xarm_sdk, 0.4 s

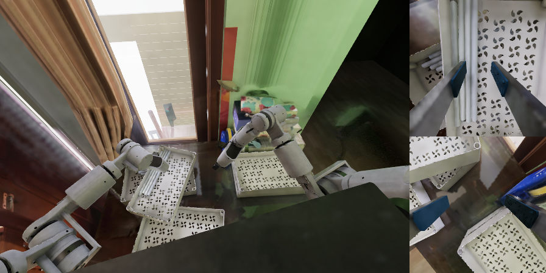R 474 -183 176, 27 26 -93, 69 -73 0, 94. L 543 103 103, 26 -16 -95, -50 -86 1, 41. Base. Head -16 52. Camera 59 -16 853, 63 -15 -76, -26 -97 -3
right.set_servo_cartesian([473.5, -183.3, 175.6, -179.9, -22.3, 43.4])
right.set_gripper_position(850)
left.set_servo_cartesian([543.1, 103.5, 102.6, 179.3, -17.8, -30.0])
left.set_gripper_position(369)
base.move(0.0, 0.0, 0.0)
head.move(-15.9, 52.0)

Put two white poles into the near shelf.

right.set_servo_cartesian([473.6, -183.1, 175.8, -179.9, -22.3, 43.4])
left.set_servo_cartesian([544.7, 105.2, 90.7, 179.4, -18.0, -30.2])
left.set_gripper_position(352)
base.move(-0.2, -0.2, 0.0)
